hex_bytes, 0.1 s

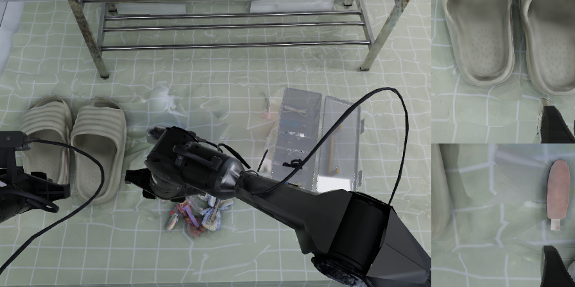R -97 698 245, -15 99 6, 98 16 -11, 23. L -288 594 226, -1 86 50, 100 -1 2, 20. Camera 761, 0 89 45, 100 0 0

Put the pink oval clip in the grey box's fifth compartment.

7EF7F081B800800800C56800800800800800800CE9
